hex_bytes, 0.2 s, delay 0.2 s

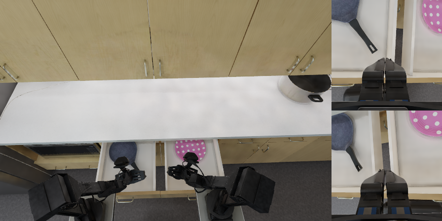R 51 1026 281, -26 81 52, 95 32 -3, 0. L -165 1037 262, 17 84 51, 97 -25 8, 0. Camera 1179, -1 84 54, 100 1 0

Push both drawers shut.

74683582F78278C7C6FFF7327E583385C78782BFFF
